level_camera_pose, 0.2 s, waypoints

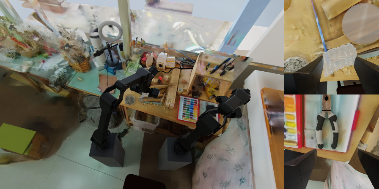R 462 868 356, -1 100 0, 100 1 -9, 69. L 23 903 527, 5 100 6, 93 -3 -36, 44. Camera 1039, 0 86 51, 100 0 0
R615717339499600500600501491069 L506726382505600506593497464044

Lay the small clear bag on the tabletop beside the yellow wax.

R615717339499600500600501492070 L507727375503600509587502451000
